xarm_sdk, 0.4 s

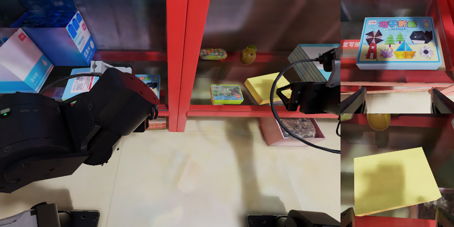R 321 -322 78, 78 5 -63, 7 -100 0, 78. L 270 112 77, 78 1 -62, 0 -100 -1, 63. Camera 62 7 375, 52 1 -85, 2 -100 0
right.set_servo_cartesian([320.6, -321.8, 78.3, -179.9, -51.1, 3.7])
right.set_gripper_position(675)
left.set_servo_cartesian([270.2, 112.2, 77.5, -179.2, -51.7, -0.4])
left.set_gripper_position(546)

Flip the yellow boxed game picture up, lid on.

right.set_servo_cartesian([320.3, -332.1, 80.2, -178.8, -52.3, 11.6])
right.set_gripper_position(678)
left.set_servo_cartesian([270.5, 112.3, 77.6, -179.2, -51.7, -0.3])
left.set_gripper_position(548)
